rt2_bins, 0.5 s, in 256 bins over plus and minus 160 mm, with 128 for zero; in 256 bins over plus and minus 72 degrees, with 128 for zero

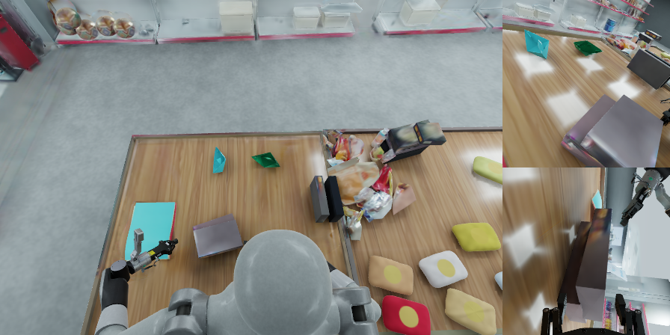R 293 60 65, 17 97 -18, 3 17 98, 62. L 307 402 120, 58 -70 -42, -59 -72 38, 0. Camera 4 49 1332, 50 -1 -87, -3 -100 0

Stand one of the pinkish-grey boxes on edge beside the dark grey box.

0 134 147 125 128 128 128 26 128 128 128 128 128 128 255
